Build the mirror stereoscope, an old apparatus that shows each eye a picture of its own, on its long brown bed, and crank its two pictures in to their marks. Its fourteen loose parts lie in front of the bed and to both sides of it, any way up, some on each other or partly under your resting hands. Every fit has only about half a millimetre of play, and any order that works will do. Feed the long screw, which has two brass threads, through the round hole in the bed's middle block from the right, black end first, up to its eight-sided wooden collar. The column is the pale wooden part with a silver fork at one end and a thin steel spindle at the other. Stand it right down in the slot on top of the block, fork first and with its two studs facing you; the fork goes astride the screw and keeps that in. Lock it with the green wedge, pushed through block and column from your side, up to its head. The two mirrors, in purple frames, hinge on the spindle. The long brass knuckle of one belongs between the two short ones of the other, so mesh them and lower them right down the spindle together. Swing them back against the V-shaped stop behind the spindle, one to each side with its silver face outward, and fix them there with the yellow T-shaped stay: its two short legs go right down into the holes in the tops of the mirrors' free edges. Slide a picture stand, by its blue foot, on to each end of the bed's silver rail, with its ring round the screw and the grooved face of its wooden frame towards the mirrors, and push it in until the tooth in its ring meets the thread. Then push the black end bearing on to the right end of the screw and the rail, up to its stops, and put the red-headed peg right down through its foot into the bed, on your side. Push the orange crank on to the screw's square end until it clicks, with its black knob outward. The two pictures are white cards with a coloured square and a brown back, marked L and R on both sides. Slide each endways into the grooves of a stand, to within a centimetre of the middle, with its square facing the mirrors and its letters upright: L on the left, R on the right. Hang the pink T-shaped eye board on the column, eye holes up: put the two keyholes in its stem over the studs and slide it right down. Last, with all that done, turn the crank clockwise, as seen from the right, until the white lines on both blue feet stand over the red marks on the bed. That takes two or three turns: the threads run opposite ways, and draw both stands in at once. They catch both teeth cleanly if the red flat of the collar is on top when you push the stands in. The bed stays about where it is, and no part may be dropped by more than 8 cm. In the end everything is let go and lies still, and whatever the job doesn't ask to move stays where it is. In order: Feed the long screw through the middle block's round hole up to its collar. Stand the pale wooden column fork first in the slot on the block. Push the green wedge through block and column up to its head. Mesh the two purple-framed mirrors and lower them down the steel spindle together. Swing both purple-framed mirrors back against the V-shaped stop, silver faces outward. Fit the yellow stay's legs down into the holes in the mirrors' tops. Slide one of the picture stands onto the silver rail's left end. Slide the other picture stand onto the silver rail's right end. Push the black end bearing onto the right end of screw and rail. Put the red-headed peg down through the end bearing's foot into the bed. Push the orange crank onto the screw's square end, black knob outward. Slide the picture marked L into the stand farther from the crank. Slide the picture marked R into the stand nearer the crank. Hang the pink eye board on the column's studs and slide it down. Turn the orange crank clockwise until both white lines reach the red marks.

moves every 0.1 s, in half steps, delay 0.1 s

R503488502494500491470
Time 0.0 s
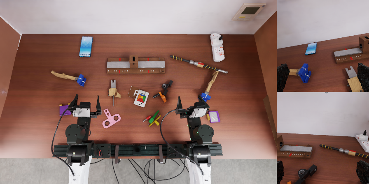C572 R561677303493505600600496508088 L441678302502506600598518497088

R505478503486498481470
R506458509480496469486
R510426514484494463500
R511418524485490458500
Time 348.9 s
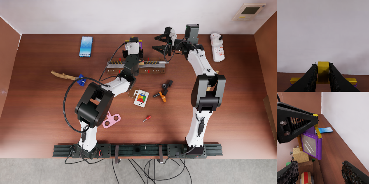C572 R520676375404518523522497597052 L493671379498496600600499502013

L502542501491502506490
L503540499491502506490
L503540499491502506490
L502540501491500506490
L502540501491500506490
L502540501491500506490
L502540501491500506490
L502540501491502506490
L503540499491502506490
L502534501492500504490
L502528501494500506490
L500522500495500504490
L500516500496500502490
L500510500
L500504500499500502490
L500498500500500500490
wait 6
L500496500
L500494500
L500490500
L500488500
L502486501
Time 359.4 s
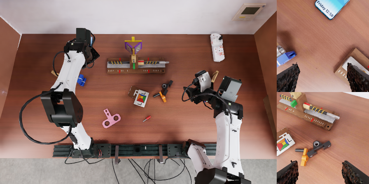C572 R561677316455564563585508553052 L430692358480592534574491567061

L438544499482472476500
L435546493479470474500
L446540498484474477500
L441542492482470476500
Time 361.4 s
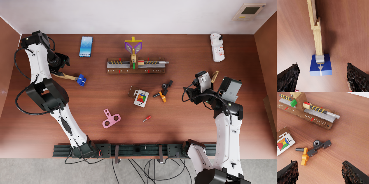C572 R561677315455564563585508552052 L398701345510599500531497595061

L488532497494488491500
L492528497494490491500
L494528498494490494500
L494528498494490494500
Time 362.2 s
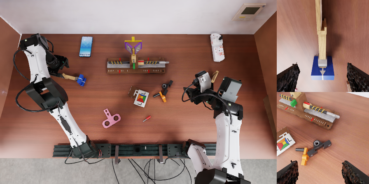C572 R561677315455564563585508552052 L397705344514599497525500597061

hold
L502496501
hold
hold
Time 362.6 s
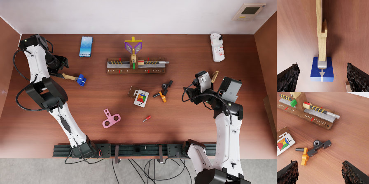C572 R561677315455564563585508552052 L396705344515599497524499597061

hold
hold
L510514499501504503500
L520530499501506506500
L522546493498506506500
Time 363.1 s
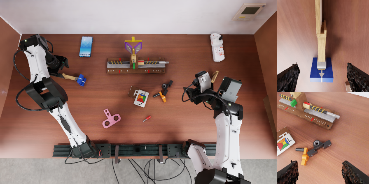C572 R561677315455564563585508552052 L396707344515599497524499597061

L521534490498506506500
L515504496502504508500
L511498498504504508500
L506496502506502509500
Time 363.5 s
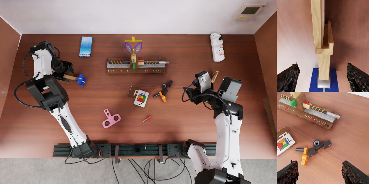C572 R561677315455564563585508552052 L399718343516598494525502597061

L509496501504504508500
L510496499503504507500
L510496499503504507500
L508496498503502507500
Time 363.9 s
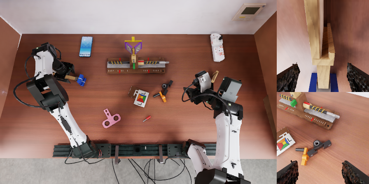C572 R561677315455564563585508552052 L399721343516599494525502597061

L508494498503502507500
L502490501502500504500
L496486502503500502500
L495486504
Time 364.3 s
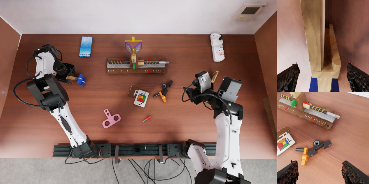C572 R561677315455564563585508552052 L399723342516599494525502597061

L496486507
L497486508
L497486508
L497486508
L497486505
L497488505
L499488504
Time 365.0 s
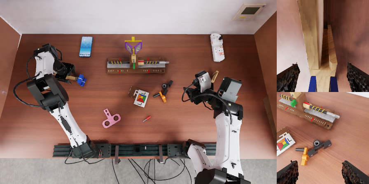C572 R561677315455564563585508552052 L399722343516599495525501597061

L501488503
L501490503
L499490502
L499490502
L499492502
L498496499
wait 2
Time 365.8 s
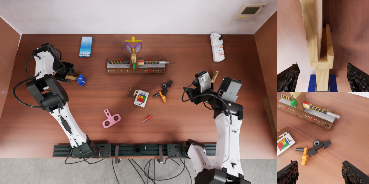C572 R561677315455564563585508552052 L399721343515599496525501597061

hold
hold
L501502498500500500460
L501502498500500500460
L501502498498500499460
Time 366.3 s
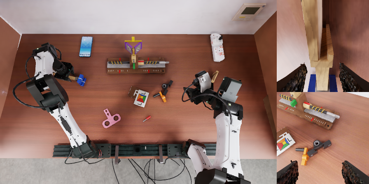C572 R561677315455564563585508552052 L399721343515599496525500597031

L501504498498500499478
L501504498498500499487
L501504498498500499487
L501504498498500499487
L499464504502500501490
L497426508507502504490
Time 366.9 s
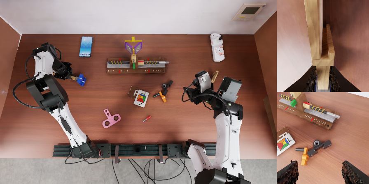C572 R561677315455564563585508552052 L399720343515599496525501597014

L496418509505500503490
L494424508504500501490
L497450508
L496476509
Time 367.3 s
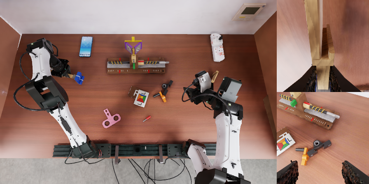C572 R561677315455564563585508552052 L399710342515599494525502597014

L501492506
L501492506
L501492506
L499492504
L499494504
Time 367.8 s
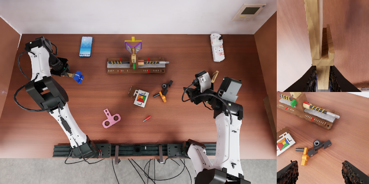C572 R561677315455564563585508552052 L399709343515599495525501597014

L501496503
hold
hold
hold
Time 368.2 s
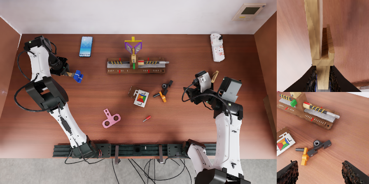C572 R561677315455564563585508552052 L399708343514599496525500597014

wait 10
R487516523501494498500 L506500506508506503490
R473530544503488495500 L511496512514514504490
R467540550502486497500 L513492509514516504490
R461548548501488496500 L517478511520518506490
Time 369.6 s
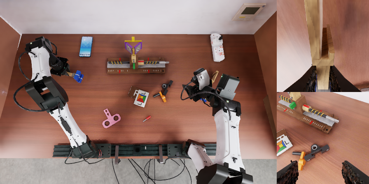C572 R560678320454562563583505556052 L398710344514599498527498596014

R457546553504490493500 L516470520527520511490
R452548557506488492500 L518470519528522512490
R449548555508490491500 L519472515528522512490
R446546553510492492500 L518476512527524513490
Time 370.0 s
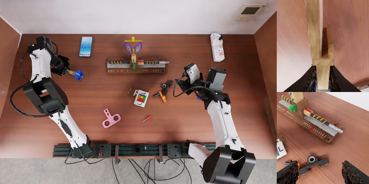C572 R552683331450559564577498563052 L399709348509599511536486592014

R451540542509494494500 L519478508522520510490
R448544535506494494500 L518478505521520512490
R440548532506494494500 L520478506523520513490
R430552533506492494500 L520476506524520514490
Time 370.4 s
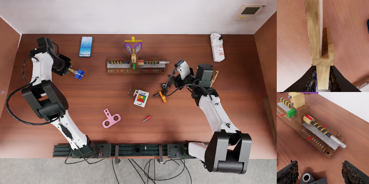C572 R543687339447553566573489568052 L400707351504597524546477586014

R452544518 L516478501517516511490
R452544514502496497500 L516476498517514511490
R444540515508496498500 L513478502520514513490
R425550515508492498500 L516476501522516514490
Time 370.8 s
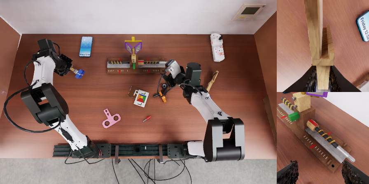C572 R534692344444550566569484571052 L401706353501594533553471580014

R446548505 L516478498517514511490
R447546500501496498500 L517478497516514513490
R440538503507496500500 L516478498520514513490
R422548498507492500500 L518476498522516517490
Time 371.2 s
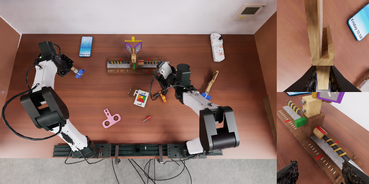C572 R524696346439545566564479574052 L402704353497591542560467573014

R445546492 L515478496516512513490
R447544489500498500500 L516476491516512513490
R440536489508496503500 L514476493521512516490
R423546482508494503500 L518476491522514517490
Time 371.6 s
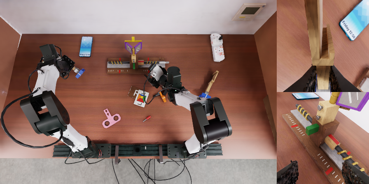C572 R513700346435540565560476576052 L403702354495586551566465566014

R446548481 L517478492516512513490
R451544477500498500500 L518480488514512514490
R445534475507496504500 L522480486519512518490
R428542467508494506500 L525478481523514520490
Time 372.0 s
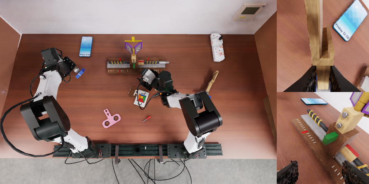C572 R502704343430534563556472578052 L405699354492580560572463559014

R448544470 L521480483516510516490
R455542467499498502500 L523480484518512519490
R451530465504498505500 L528480487525516527490
R461530472 L537484488530520530490
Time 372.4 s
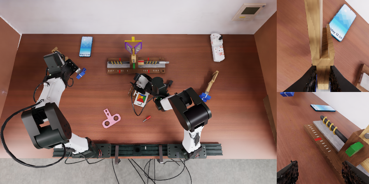C572 R492708338425528560553470579052 L408697353490571570579463549014

R480532479 L539488492529520532490
R499518494497506498500 L537502506527520532490
R503510499 L539512517525520534490
R503510499 L544524532523520534490
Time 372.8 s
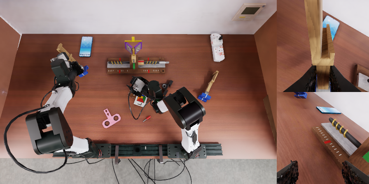C572 R488710335424527559551470581052 L414693355489553584589468531014

R501510498 L550552541518518534490
R499508497 L536562522506512523490
R498506496 L540566515506510523490
L546552521515510527490
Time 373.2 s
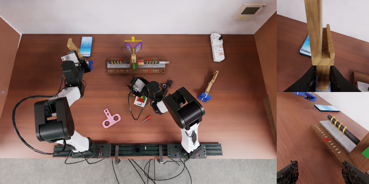C572 R489711335425528560553470579052 L421695363492538592596478517014

L565554522523514530490
L568568507517512528490
L546562492507506522490
L537548488505502518490
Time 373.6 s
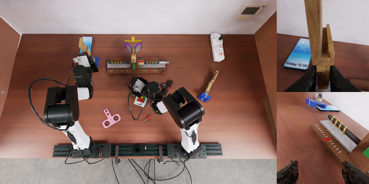C572 R489712335425528560553470579052 L432700369497521598599489505014

L531530487507500514490
L533528486507500512490
L530534484502500511490
L518532483502498508490
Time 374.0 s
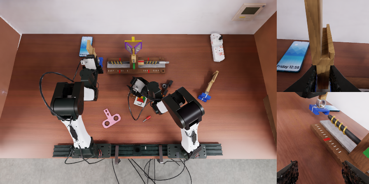C572 R489712335425528560553470579052 L438702369499514599600496502014

L513526484498498506490
L513524484498496503490
L516520484
L517520485
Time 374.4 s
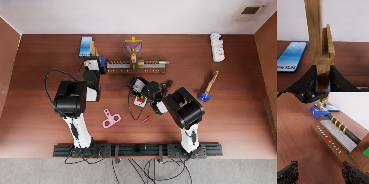C572 R489712335425528560553470579052 L441703369499512599600498501014

L516520484
L510520485
L504520486
L500520486
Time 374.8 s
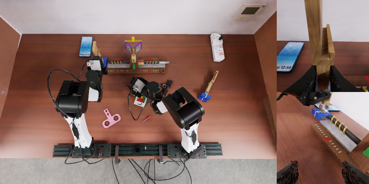C572 R489712335425528560553470579052 L443703369500512599600499501014

L497518486
L500518486
L500518486
L501516488
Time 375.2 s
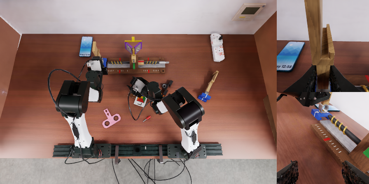C572 R489712335425528560553470579052 L443704368499512599600499502014

L500510493
L499502497
hold
hold
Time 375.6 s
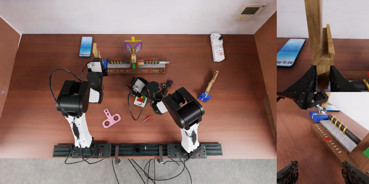C572 R489712335425528560553470579052 L443705367497513599600499503014

hold
L500502500502502501490
L500500500
L503502499
L504500501
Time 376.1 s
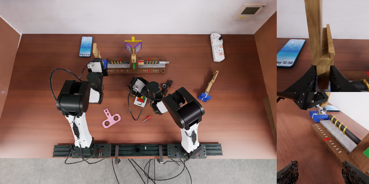C572 R489712335425528560553470579052 L443705367497513599600500503014

L504500501
L506500502
L507500500
L504500501
L504500501
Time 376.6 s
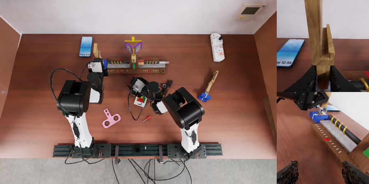C572 R489712335425528560553470579052 L444705367498513599600500502014

hold
L504500501
hold
L504500501
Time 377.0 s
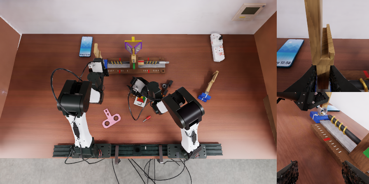C572 R489712335425528560553470579052 L445705367498513599600500502014

hold
hold
L502500501
hold
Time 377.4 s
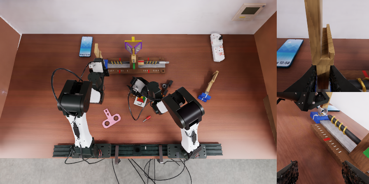C572 R489712335425528560553470579052 L445705367498513599600500502014

L503500502
L504500501
L504500501
L506500502
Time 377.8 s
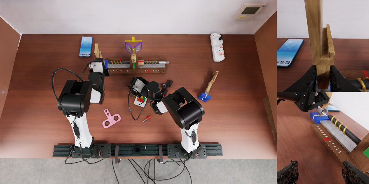C572 R489712335425528560553470579052 L445706367498513599600500502014

L506498502
L506498502
L508498503
L509498501
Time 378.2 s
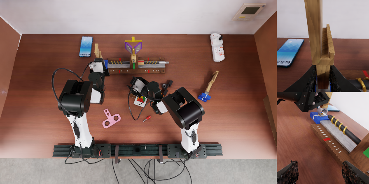C572 R489712335425528560553470579052 L445706367497513599600500503014

L509498501
L509498501
L511498502
L511498502
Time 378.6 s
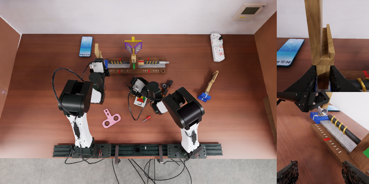C572 R489712335425528560553470579052 L445706367496513599600500504014

L511498502
L511498502
L513498502
L513498502
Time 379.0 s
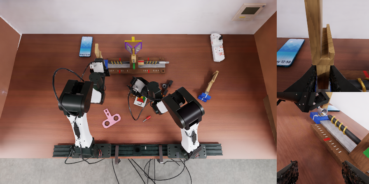C572 R489712335425528560553470579052 L445705367496513599600500504014

L513498502
L513498502
L513498502
L512498503
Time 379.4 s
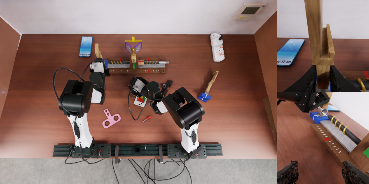C572 R489712335425528560553470579052 L445705367495513599600501505014

L512500503
L511500502
L509500501
hold
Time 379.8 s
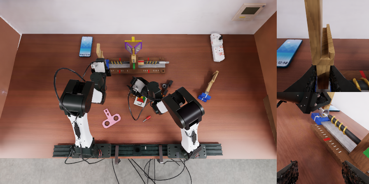C572 R489712335425528560553470579052 L448705367498512599600501502014

L494500501
L493500500
L493500500
L494500501
L494500501
L494500501
L494500501
L494500501
L496500499
hold
L500498500
L504498501
L504498501
L504498501500500500490
L507496500
L509496501
L514498500
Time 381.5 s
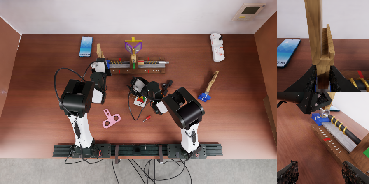C572 R489712335425528560553470579052 L448705367499512599600500501014

L519498501
L520498499
L520498499
L522498500
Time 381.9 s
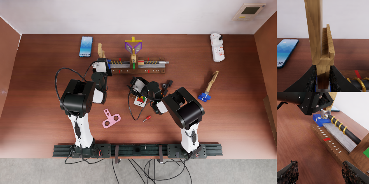C572 R489712335425528560553470579052 L450705367499513599600499501014

L522498500
L522498500500500500490
L522498500
L522498500
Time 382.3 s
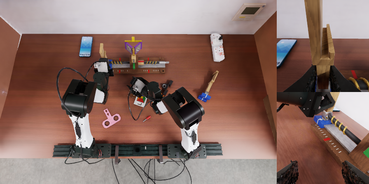C572 R489712335425528560553470579052 L452705367500513599600499500014

L523498498
L523498498
L523498498
L524498499
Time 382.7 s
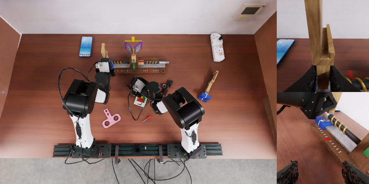C572 R489712335425528560553470579052 L454705367500513599600500501014

L527498499
L524498499
L524498499
L527498499
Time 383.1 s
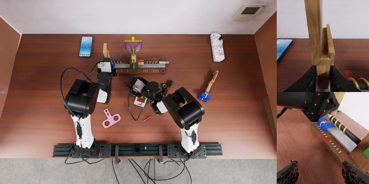C572 R489712335425528560553470579052 L457705367499513599600500501014

L524498499
L527498499
L527498499
L524498499
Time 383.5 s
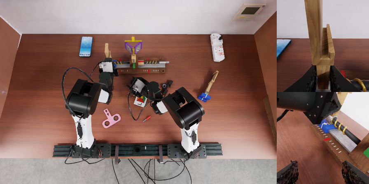C572 R489712335425528560553470579052 L459705367499513599600500501014

L524496499501502498490
L526496498501504498490
L526496498
L528494497502506497490
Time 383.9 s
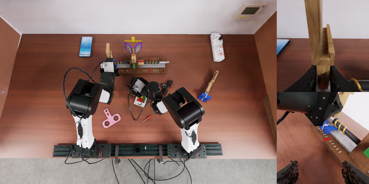C572 R489712335425528560553470579052 L460705367499513599600499501014

L534492496502508497490
L533492498502508497490
L533492498502508497490
L533492498502508497490
L531492497502508497490
L531492497502508497490
L531492497502508497490
L531492497502508497490
L530492498502508497490
L530492498502508497490
